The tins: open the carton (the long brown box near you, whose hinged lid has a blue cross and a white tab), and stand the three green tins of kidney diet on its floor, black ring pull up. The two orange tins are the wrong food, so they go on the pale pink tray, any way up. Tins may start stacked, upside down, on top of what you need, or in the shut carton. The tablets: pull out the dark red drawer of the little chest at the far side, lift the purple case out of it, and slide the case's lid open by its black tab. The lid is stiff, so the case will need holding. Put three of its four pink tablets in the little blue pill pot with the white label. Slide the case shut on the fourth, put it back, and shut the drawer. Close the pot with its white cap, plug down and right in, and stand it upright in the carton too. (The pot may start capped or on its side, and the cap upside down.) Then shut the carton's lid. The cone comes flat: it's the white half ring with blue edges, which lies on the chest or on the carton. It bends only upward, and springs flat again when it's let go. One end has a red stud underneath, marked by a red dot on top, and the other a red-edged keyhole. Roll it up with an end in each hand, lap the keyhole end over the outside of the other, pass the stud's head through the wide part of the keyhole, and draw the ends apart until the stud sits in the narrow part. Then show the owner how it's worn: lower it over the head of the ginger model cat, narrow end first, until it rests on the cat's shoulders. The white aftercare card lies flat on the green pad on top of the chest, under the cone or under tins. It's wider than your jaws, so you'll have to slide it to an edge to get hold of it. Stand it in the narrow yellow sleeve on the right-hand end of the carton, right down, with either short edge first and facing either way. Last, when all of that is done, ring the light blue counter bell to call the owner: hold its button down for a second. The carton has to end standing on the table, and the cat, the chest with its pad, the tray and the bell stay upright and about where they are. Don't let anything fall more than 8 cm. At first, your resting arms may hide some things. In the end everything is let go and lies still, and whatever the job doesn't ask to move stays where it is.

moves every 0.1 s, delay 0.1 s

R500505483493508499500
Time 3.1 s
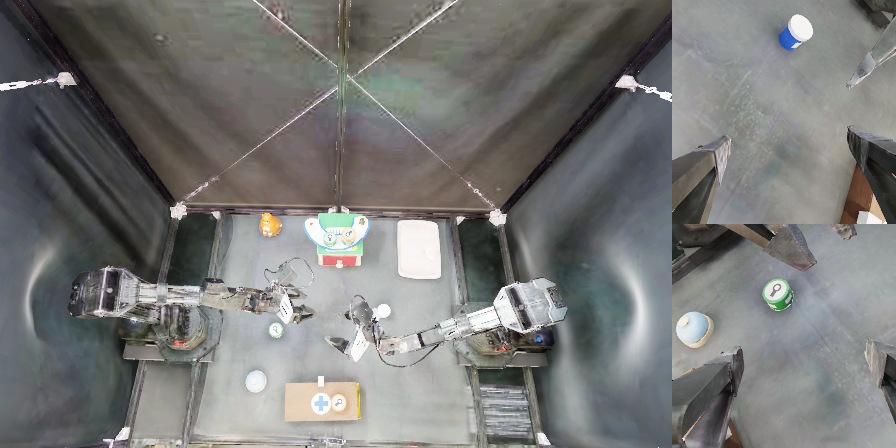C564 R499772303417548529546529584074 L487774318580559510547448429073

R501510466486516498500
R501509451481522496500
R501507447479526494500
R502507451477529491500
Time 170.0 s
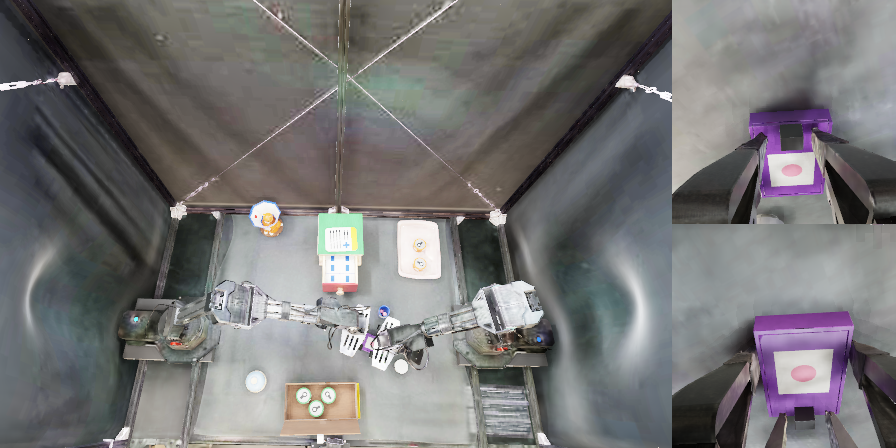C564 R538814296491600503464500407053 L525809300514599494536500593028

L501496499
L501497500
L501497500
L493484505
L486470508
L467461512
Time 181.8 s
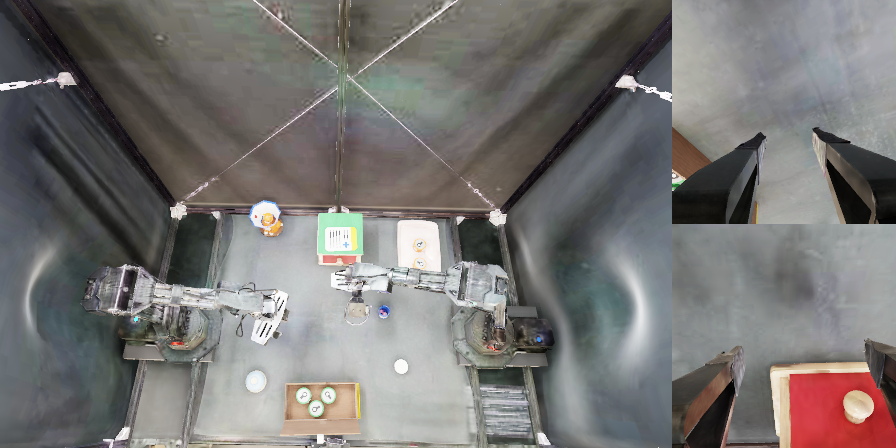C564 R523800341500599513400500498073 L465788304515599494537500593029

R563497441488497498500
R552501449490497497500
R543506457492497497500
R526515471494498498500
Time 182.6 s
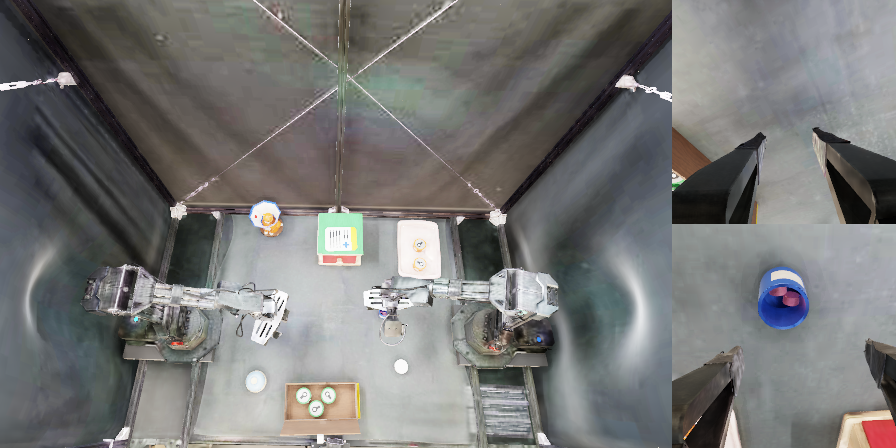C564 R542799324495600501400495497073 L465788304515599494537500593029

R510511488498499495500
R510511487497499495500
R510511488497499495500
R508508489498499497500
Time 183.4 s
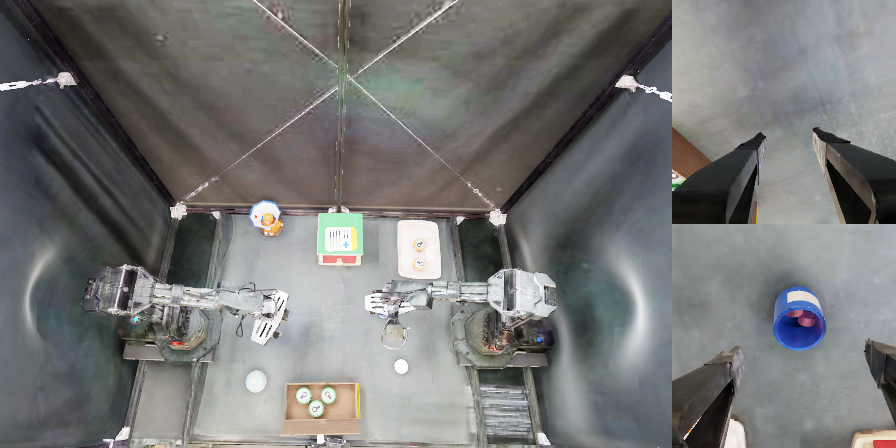C564 R545802321499600499400499496073 L465788304515599494537500593029

hold
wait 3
R501509500500500500483
R500518499500500500483
R501525499500500499490
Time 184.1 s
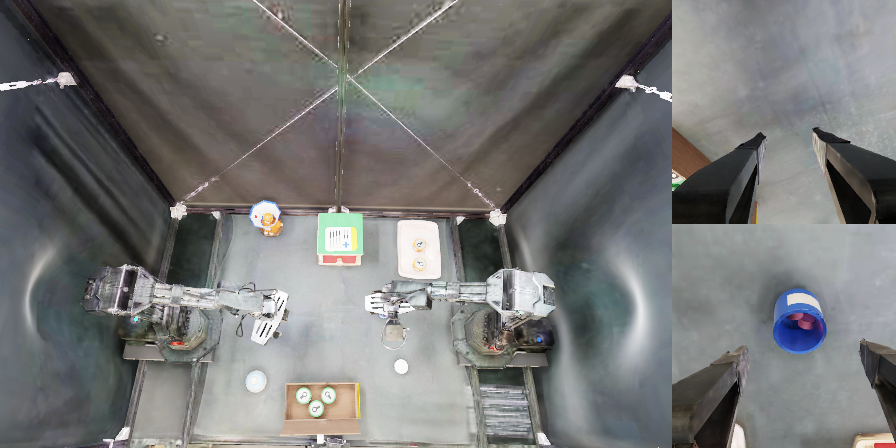C564 R545804321499600499400499496062 L465788304515599494537500593029

R500525499
R501516500
R500507501
R501502501
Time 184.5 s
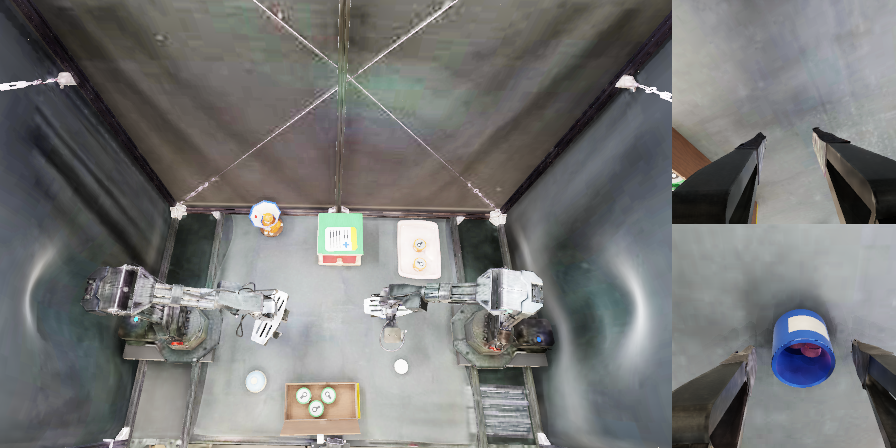C564 R545811321500600499400500496057 L465788304515599494537500593029

hold
hold
R501500500500499500468
R500500501500499500468
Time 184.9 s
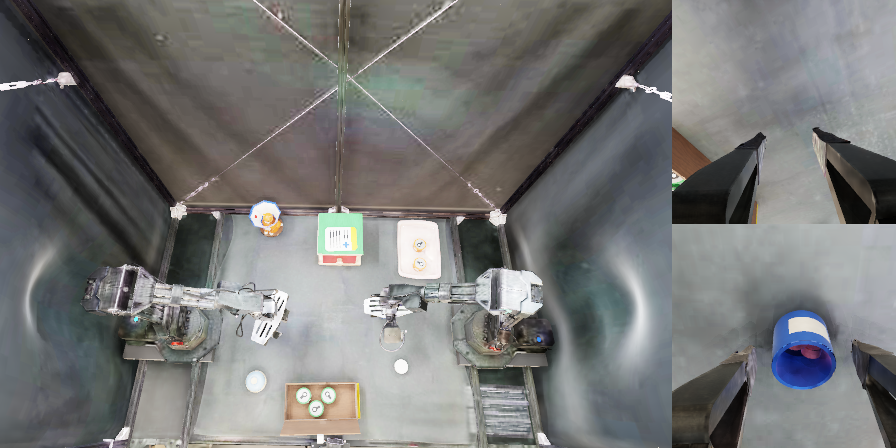C564 R545811321500600499400500496051 L465788304515599494537500593029

R500500501500500501480
R500500501500500500490
R500500500500500500490
R501500501500500500490
R496483501501500502490
R492466501501500504490
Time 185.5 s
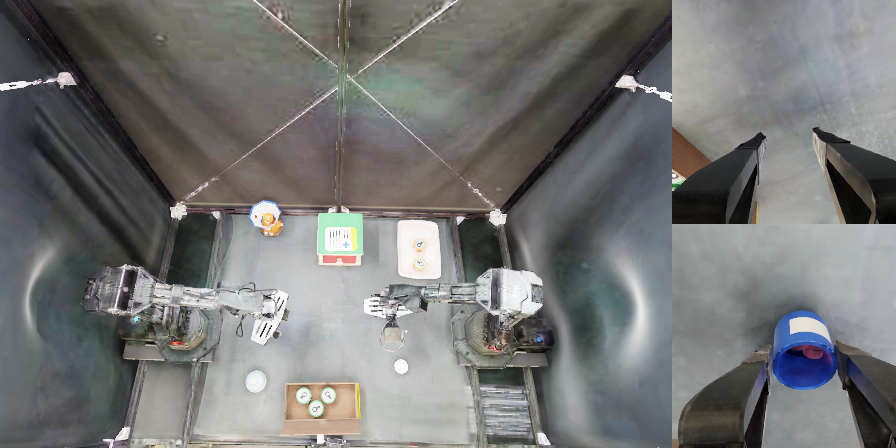C564 R545811321500600499400500496035 L465788304515599494537500593029

R487463491501510504490
R482467480500520504490
R481481470500529501490
R480489468500534500490
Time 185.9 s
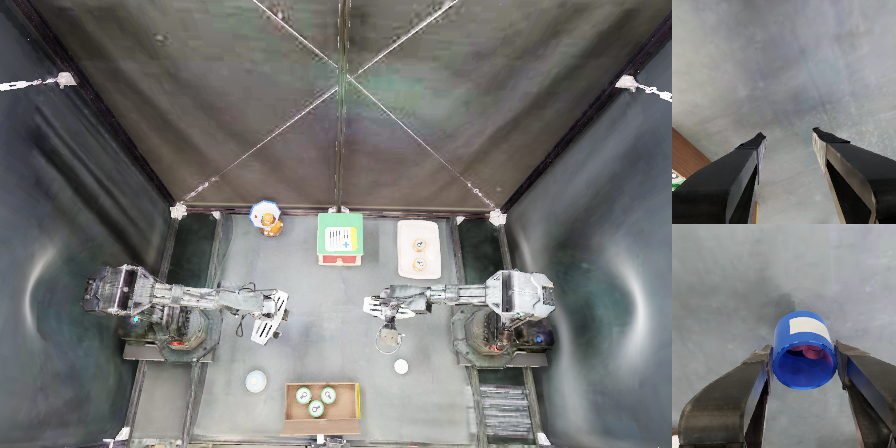C564 R543802317498600499401499514035 L465788304515599494537500593029

R479492467500537500490
R479492467500537501490
R478490467500537502490
R478488467500537502490
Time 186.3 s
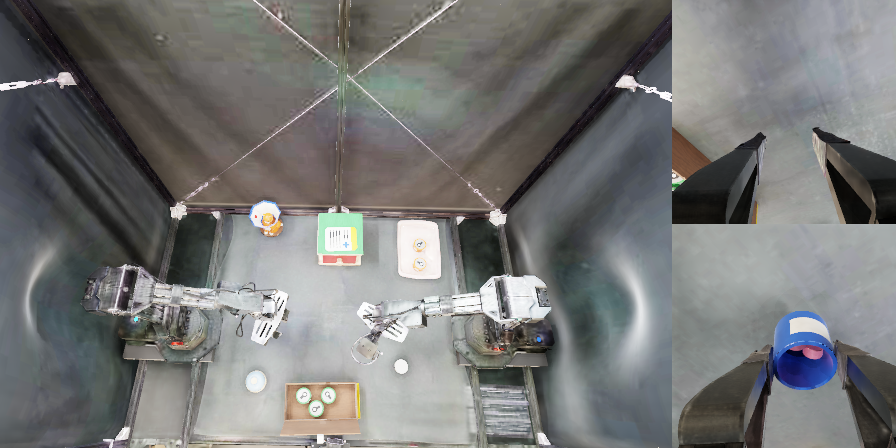C564 R538801305499600499419500558035 L465788304515599494537500593029

R478489467500537502490
R478488466500537502490
R478489466500537502490
R477488466500537502490
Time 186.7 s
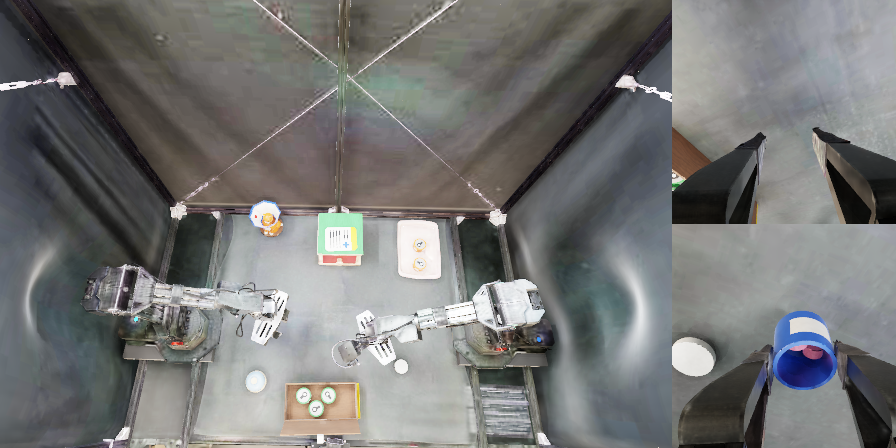C564 R532798294499600500456500590035 L465788304515599494537500593029

R477488466500537502490
R477487466500537502490
R477486466500537503490
R477486464500537503490
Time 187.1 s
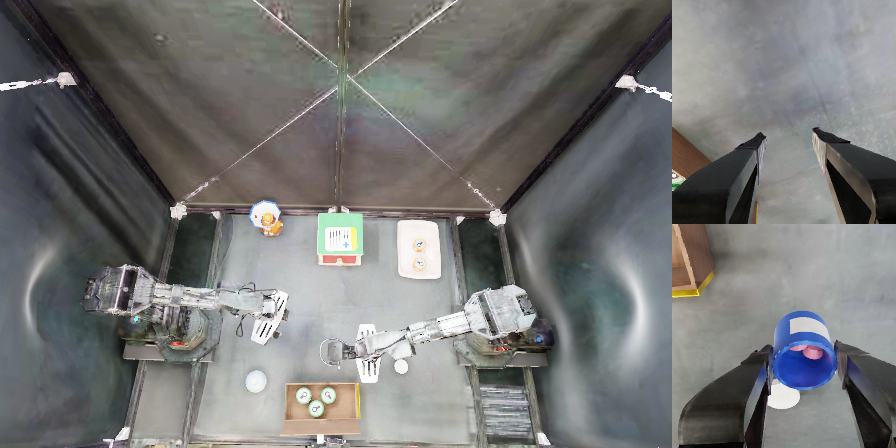C564 R526796283499600500505500600035 L465788304515599494537500593029

R478487465500537503490
R478487465500537503490
R478486465500536503490
R478485465500536503490
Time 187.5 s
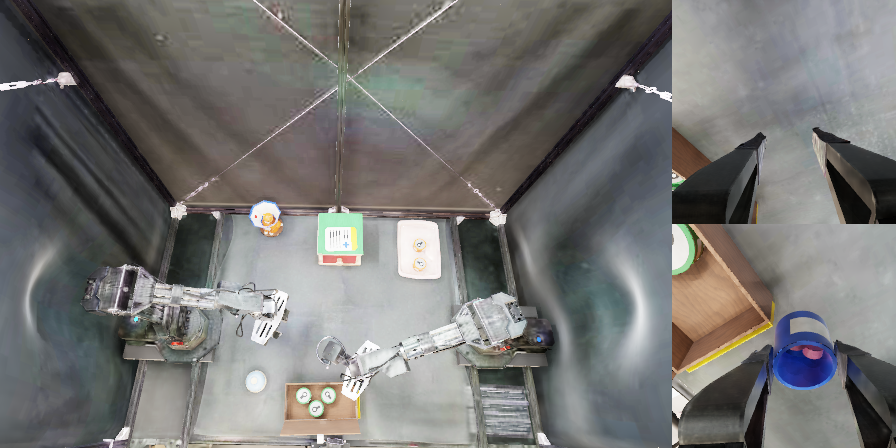C564 R521794271499600501552500585035 L465788304515599494537500593029

R478485465500537503490
R479485466500537502490
R479484466499537503490
R479484466499537503490
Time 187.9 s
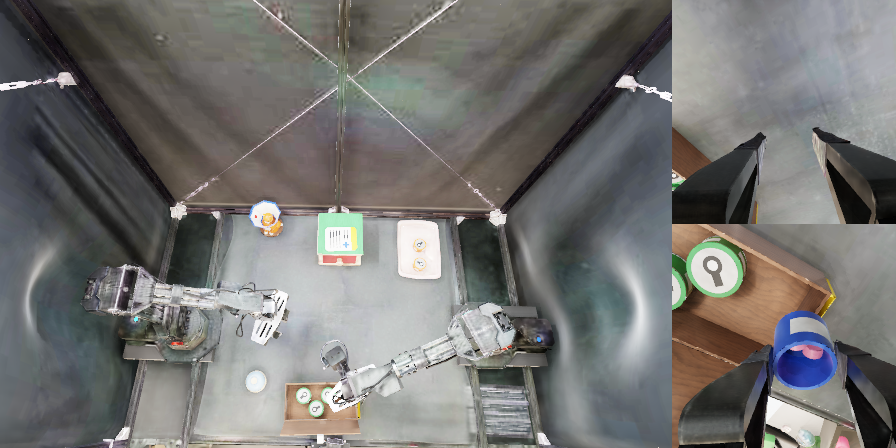C564 R515792260500600501586500550035 L465788304515599494537500593029

R480486467499534503490
R481487469500531503490
R487501483500520502490
R493513496501510500490
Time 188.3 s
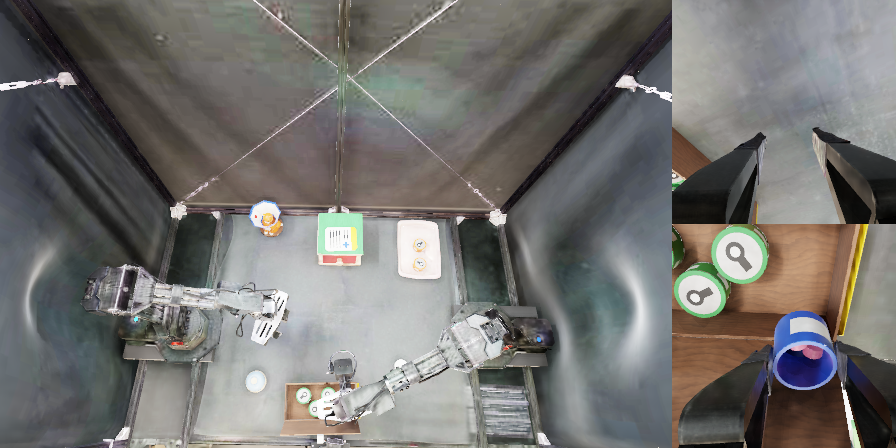C564 R511791251500600501599500510035 L465788304515599494537500593029

R494510502500504501490
R495502503
R496496503
R497494502
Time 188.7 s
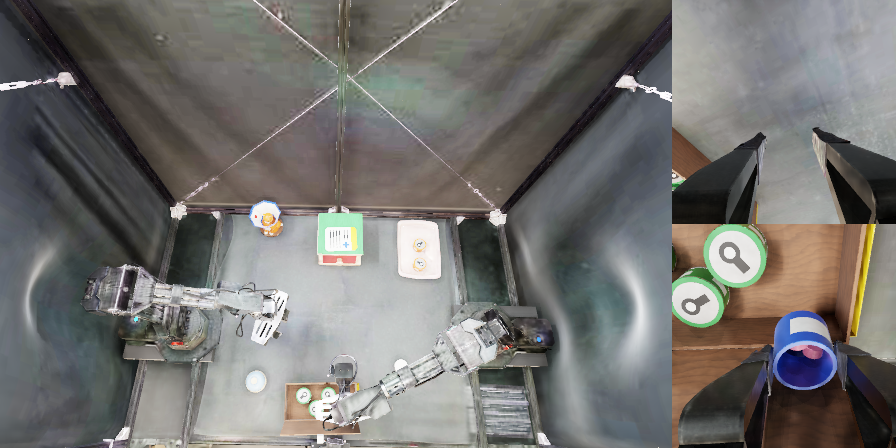C564 R510795249501600501600499505035 L465788304515599494537500593029

R497494502
R497494502
R497495502
R498495501
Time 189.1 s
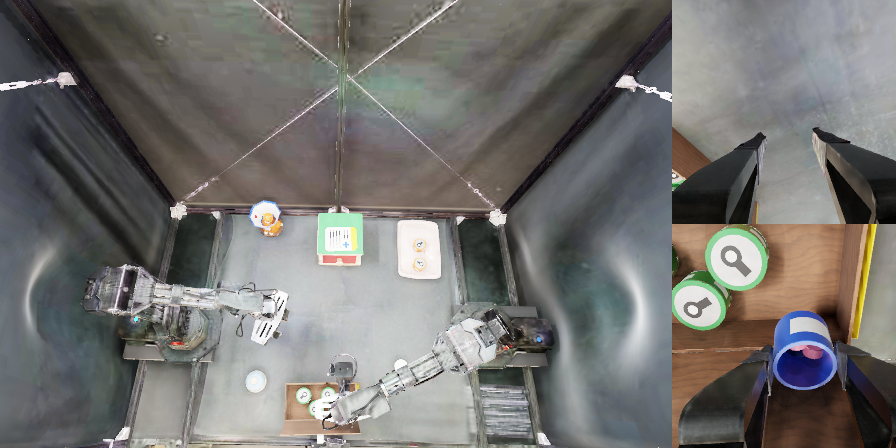C564 R510795250501600501600499504035 L465788304515599494537500593029

R498495500
R499496500
R498495501
R498496500
R499496500
R499497499
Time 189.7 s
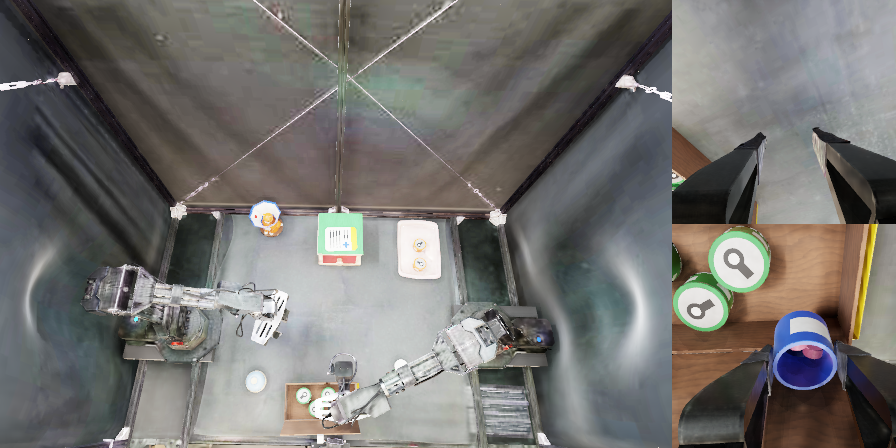C564 R509795250500600501600500504035 L465788304515599494537500593029

R499498499
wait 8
R500510503501501499490
R500519506
R501527506
R504535506502500497490
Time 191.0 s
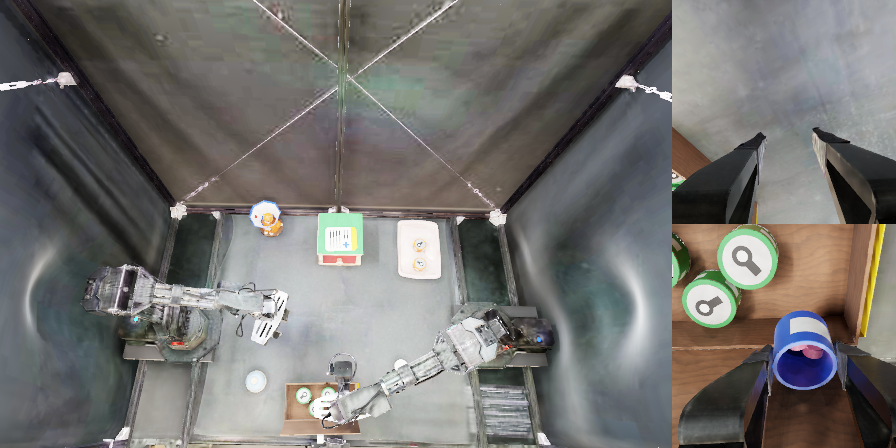C564 R508795250498600500600502504035 L465788304515599494537500593029

R506539505502500496490
R506540505502500496490
R506535503501500497490
R506531501501499498490
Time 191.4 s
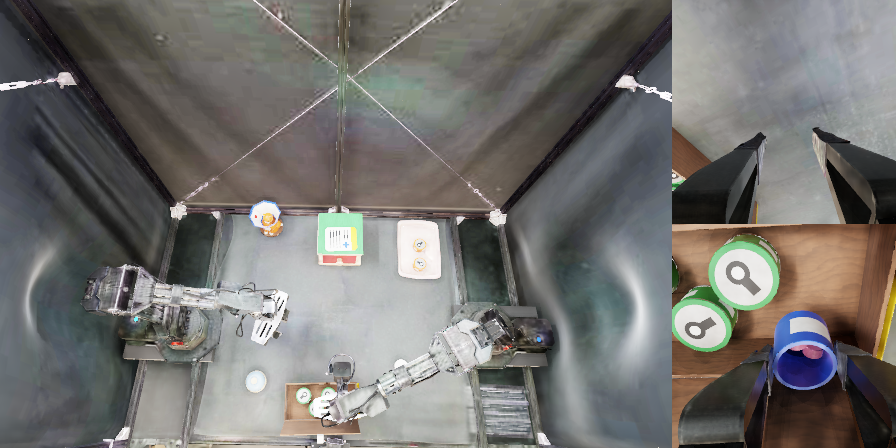C564 R507803251498600501600502503035 L465788304515599494537500593029

R505523501
R507519502501499497490
R508515502501500497490
R508515503501500496490
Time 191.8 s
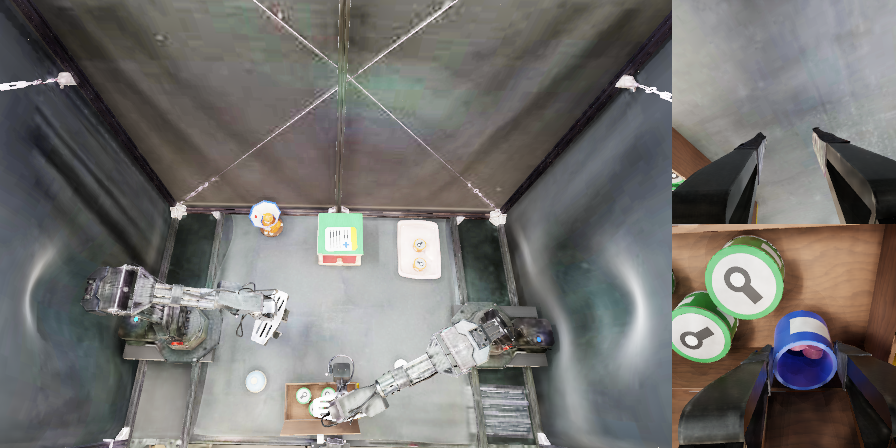C564 R507806250496600500600504503035 L465788304515599494537500593029

R508513503501500496490
R508513503502499496490
R507511503502500497490
R504507501
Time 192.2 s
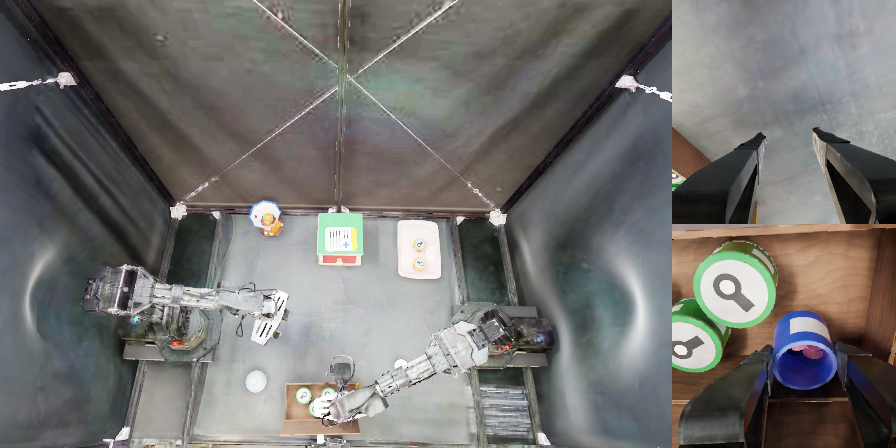C564 R508809251498600501600502503035 L465788304515599494537500593029

R502504500
R501502501
hold
hold
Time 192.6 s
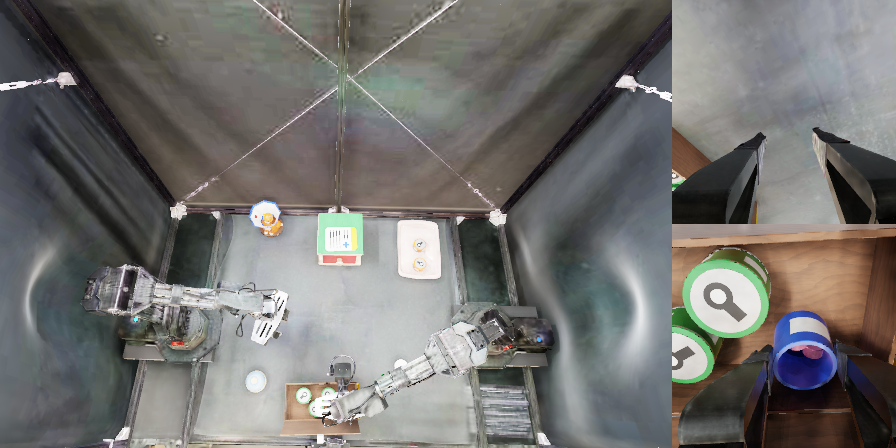C564 R509810251499600501600501503035 L465788304515599494537500593029

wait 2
R500500499499500500517
R500500499500499500517
R500499499500499500512
hold
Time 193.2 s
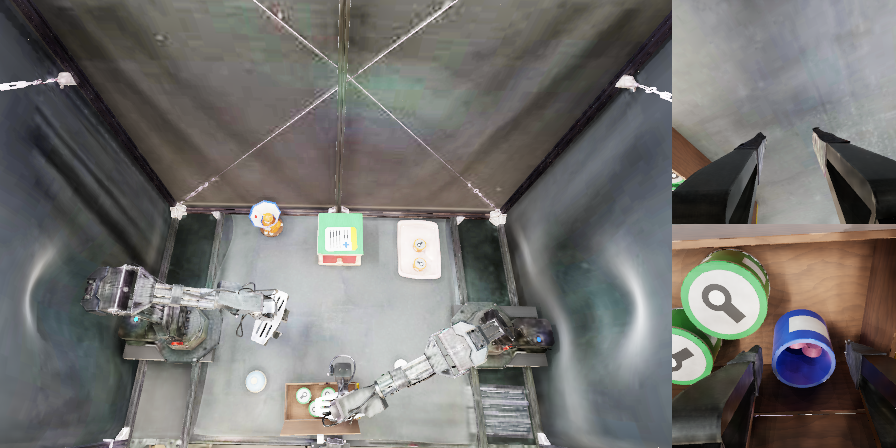C564 R509810251500600501600500503050 L465788304515599494537500593029

hold
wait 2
R497481498499500502500
R494462497498500504500
R494451497498500504500
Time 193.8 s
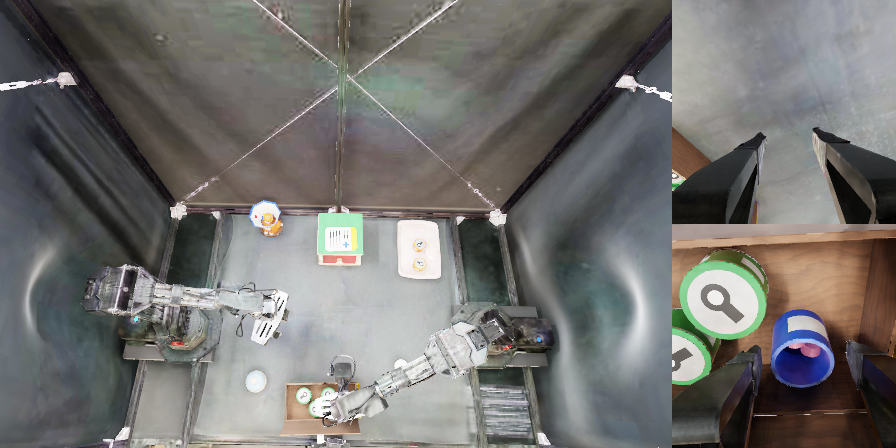C564 R509809251500600502600500504051 L465788304515599494537500593029

R494447497498500504500
R512464510498501503523
R529479521499501502523
R547493532499501501513
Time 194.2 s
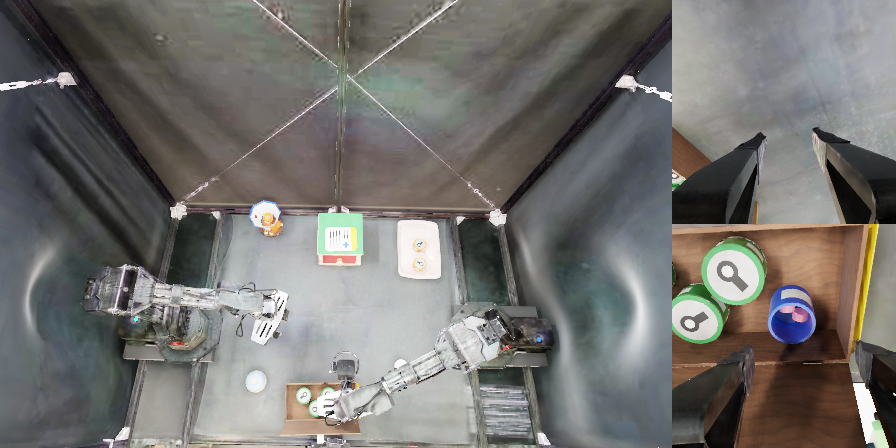C564 R512797253499600501600501504066 L465788304515599494537500593029

R557502539
R561505543
R563505542
R563507541
